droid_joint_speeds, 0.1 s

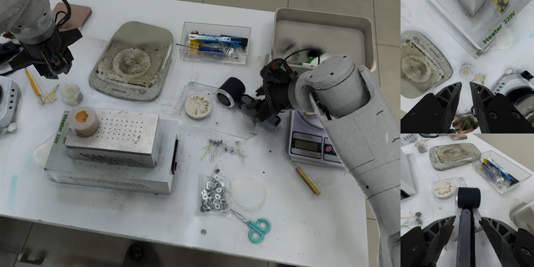R joints -43 -65 46 -68 10 40 49, 570 -49 49, 32 56 -76, 87 -49 1, 52. L joints 148 69 -89 -63 -31 -39 -35, 527 392 118, 9 9 -99, -71 70 0, 15. Camera 89 -2 770, 46 8 -89, 17 -99 0

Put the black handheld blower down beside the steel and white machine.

[0.00, -0.05, -0.01, 0.09, -0.01, -0.05, -0.02, 0.35, 0.00, 0.00, 0.00, 0.00, 0.00, 0.00, 0.00, 0.80]
